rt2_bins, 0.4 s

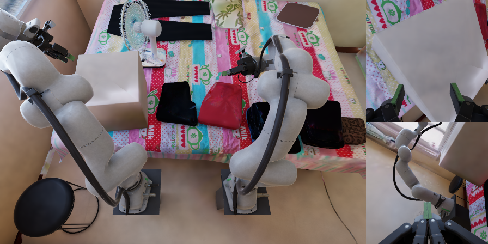R 486 -183 347, -37 93 10, 43 26 -86, 0. L 538 601 382, 6 -58 -82, -35 -78 52, 78. Camera -195 35 1133, 45 -1 -89, 0 -100 1

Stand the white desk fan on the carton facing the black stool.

0 128 129 128 128 128 128 254 145 95 125 179 137 101 39
